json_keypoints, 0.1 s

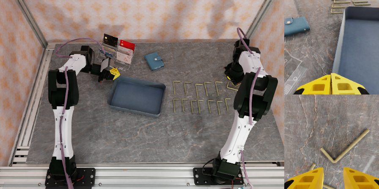R 442 -444 61, 11 -20 -97, -90 -43 -1, 24. L 487 132 55, -1 -92 -38, -100 3 -3, 0. Camera -149 9 952, 50 0 -87, -1 -100 0
{"right": {"points": [429.3, -419.9, 178.1, 462.1, -434.2, 61.5, 422.2, -453.3, 61.0]}, "left": {"points": [488.5, 243.2, 100.8, 476.9, 132.6, 54.5, 496.9, 132.1, 55.1]}}

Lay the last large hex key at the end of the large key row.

{"right": {"points": [429.0, -421.4, 194.4, 476.7, -423.9, 82.1, 450.8, -460.4, 80.8]}, "left": {"points": [486.4, 240.4, 78.9, 472.1, 131.7, 29.2, 492.1, 131.0, 29.0]}}
